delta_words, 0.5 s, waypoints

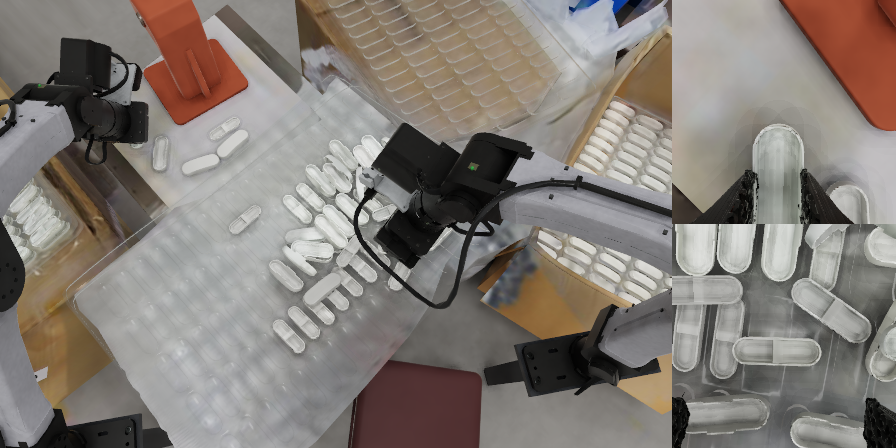R 105 719 251, -19 98 10, 61 4 79, 87. L -355 793 467, 2 91 42, 100 0 -5, 23. Camera 830, 0 94 34, 100 0 0

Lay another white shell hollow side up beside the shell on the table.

R left 7 up 4 away 1 tipleft 1 close 1 L left 11 up 5 away 12 tipaway 2 ccw 1 close 5
